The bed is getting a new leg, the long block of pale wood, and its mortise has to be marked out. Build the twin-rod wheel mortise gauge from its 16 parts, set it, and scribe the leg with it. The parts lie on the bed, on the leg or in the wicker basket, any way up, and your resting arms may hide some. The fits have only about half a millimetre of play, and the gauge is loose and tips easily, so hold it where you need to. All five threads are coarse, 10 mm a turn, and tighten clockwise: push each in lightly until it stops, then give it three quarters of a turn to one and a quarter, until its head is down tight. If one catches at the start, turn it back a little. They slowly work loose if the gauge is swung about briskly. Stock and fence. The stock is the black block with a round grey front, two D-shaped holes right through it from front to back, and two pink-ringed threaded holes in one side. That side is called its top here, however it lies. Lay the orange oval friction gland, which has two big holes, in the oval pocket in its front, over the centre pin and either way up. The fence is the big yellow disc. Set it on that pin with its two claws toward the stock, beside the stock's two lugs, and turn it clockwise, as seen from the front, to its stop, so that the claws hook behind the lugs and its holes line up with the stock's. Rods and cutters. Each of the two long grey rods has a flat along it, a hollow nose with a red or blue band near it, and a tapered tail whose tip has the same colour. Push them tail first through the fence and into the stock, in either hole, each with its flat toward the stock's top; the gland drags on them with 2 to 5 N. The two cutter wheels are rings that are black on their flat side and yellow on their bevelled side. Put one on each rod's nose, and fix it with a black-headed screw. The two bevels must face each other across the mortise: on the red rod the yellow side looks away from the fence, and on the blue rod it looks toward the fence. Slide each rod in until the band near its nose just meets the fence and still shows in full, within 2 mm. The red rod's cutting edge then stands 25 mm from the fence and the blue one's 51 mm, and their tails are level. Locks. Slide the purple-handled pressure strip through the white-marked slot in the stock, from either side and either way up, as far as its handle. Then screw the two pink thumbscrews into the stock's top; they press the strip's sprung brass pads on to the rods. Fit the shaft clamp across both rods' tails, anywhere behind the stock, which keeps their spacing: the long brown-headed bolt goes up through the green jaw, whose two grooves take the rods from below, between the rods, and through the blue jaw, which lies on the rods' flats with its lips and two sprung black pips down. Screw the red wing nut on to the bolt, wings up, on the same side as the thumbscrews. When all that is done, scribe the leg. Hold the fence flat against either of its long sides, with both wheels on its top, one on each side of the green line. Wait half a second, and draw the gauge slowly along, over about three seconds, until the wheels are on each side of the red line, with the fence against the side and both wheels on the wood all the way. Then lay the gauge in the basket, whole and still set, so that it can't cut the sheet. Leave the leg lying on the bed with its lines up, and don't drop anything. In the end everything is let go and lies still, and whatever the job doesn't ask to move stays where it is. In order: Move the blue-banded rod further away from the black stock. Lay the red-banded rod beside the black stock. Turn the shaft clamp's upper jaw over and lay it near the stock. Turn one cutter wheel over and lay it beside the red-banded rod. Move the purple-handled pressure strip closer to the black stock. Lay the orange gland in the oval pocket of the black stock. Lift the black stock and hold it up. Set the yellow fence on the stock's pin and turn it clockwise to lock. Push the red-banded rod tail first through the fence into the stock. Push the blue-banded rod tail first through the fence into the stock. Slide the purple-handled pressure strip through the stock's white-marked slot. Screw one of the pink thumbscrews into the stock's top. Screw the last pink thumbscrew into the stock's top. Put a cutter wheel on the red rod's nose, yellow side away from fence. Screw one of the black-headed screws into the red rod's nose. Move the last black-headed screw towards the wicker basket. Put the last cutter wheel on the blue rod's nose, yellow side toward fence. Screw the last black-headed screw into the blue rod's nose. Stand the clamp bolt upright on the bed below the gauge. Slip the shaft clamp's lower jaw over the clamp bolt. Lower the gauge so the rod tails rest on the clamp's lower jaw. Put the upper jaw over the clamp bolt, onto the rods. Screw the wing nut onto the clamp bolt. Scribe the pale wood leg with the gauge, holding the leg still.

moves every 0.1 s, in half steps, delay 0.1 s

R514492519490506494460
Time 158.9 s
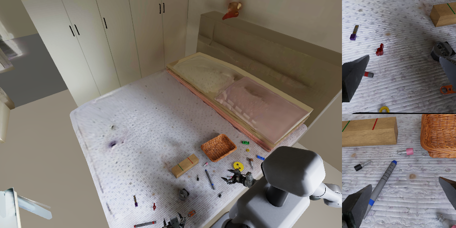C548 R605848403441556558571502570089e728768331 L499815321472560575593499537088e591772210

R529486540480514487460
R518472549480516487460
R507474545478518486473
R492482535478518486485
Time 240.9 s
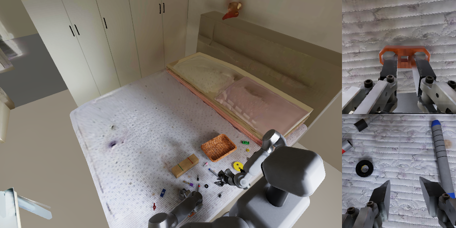C548 R591867395464587534569500572041e677753420 L537877338500600500587501550018e485750285

L499452497
L498452492
L487464468500514500490
L479476447498526499490
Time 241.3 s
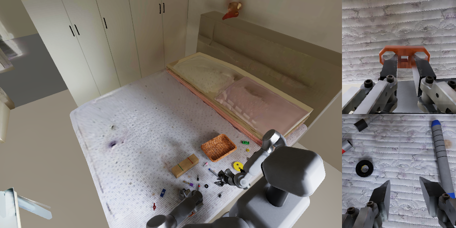C548 R591867395464587534569500572041e677753420 L536869336499600500588501548018e483745281

L487490456498518499490e498486451
L485492464498522499490e499486457
L478490460499534497490
L472488461498536499490
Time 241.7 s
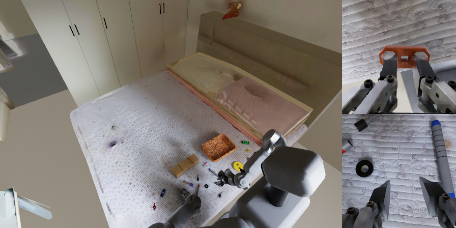C548 R591867395464587534569500572041e677753420 L531866328499600499595501531018e482741272

L476488471498536499490
L480488490500538500490e494462506
L479488496497536501490e492458521
L482486510497538501490
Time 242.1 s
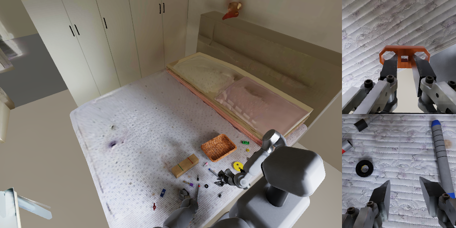C548 R591867395464587534569500572041e677753420 L526864323499600499600501504018e482734268

L480488520500538500490
L484490533500538500490
L482488540497538501490e500440597
L485488554496538502490e506442606
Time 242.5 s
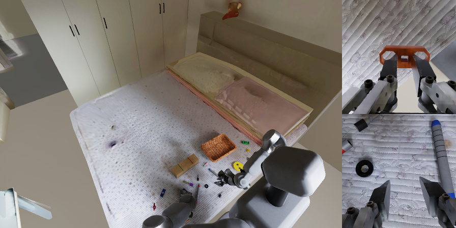C548 R591867395464587534569500572041e677753420 L524861328500600499597499475018e481725280

L480488565500538504490
L487490570499534502490
L492492568499530502490e526460594
L491494558501524503490e528458586
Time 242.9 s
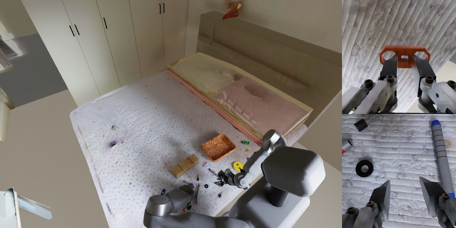C548 R591867395464587534569500572041e677753420 L523859341499600498587499451018e483716299

L491494556499522502490
L494494562499522502490
L497492576501522503490
L500494549500514500490e538468567
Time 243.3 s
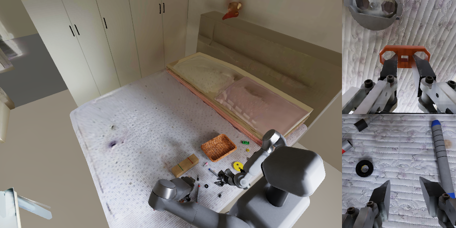C548 R591867395464587534569500572041e677753420 L522858354498600497577500437018e489711314

L499498542500510500490e542466564
L492502535498510503490
L498500541501510503490
L501500536500508500490e534484543
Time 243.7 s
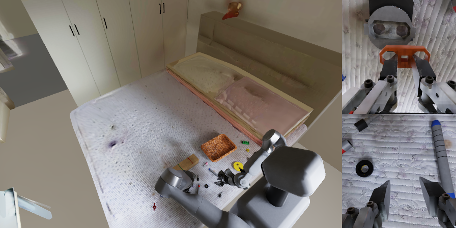C548 R591867395464587534569500572041e677753420 L522858363498600498572500430018e496706326

L505502529500508500490e534484543
L493500515
L497506505
L500512504
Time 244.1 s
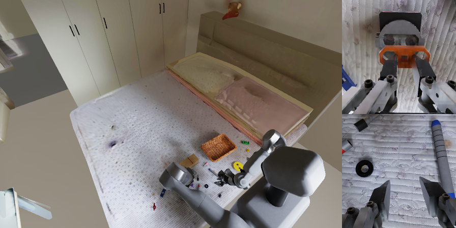C548 R591867395464587534569500572041e677753420 L523858368497600498569500427018e500705331

L502514504
L502512504e511504516
L502512504e512504515
L499512502
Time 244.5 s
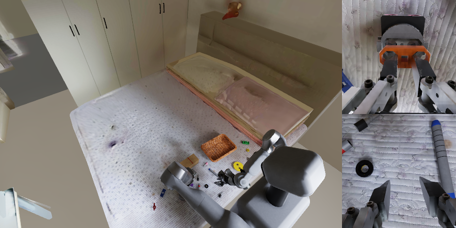C548 R591867395464587534569500572041e677753420 L523860369498600498569500427018e501706333

L502512501
L503508499
hold
hold
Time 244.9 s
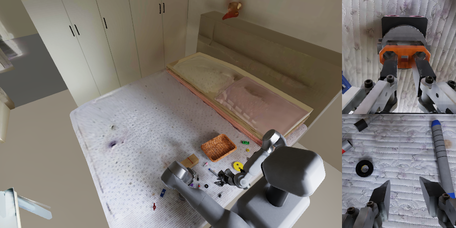C548 R591867395464587534569500572041e677753420 L523862370497600498569500427018e502707335

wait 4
L500502500
L497506501497500501490
L497508501496500502490
L497508501495500504490
L497506501
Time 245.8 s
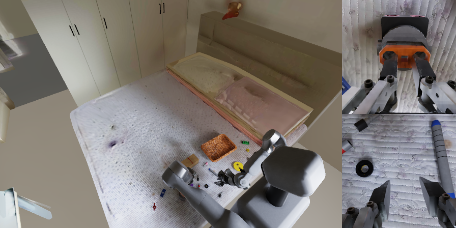C548 R591867395464587534569500572041e677753420 L523863369496600496569500427018e503708336

L499504502
hold
hold
hold
